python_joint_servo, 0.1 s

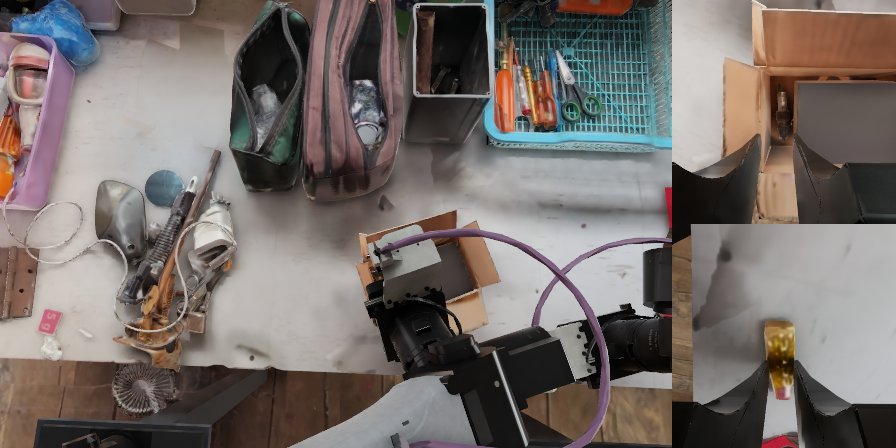R joints -8 86 27 -36 -11 -113, 169 -325 19, -6 19 -98, 97 24 -1, 18. L joints -71 122 91 -62 -43 -93, 211 -39 108, 63 25 -73, 36 -93 -1, 23. Camera 190 20 692, 19 3 -98, 4 -100 -2
right.servo_j([-0.142, 1.502, 0.475, -0.635, -0.186, -1.965])
right.gripper.move(0.018)
left.servo_j([-1.241, 2.125, 1.581, -1.078, -0.751, -1.624])
left.gripper.move(0.023)

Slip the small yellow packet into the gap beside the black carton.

right.servo_j([-0.143, 1.488, 0.484, -0.649, -0.187, -1.966])
right.gripper.move(0.009)
left.servo_j([-1.239, 2.094, 1.696, -1.193, -0.748, -1.621])
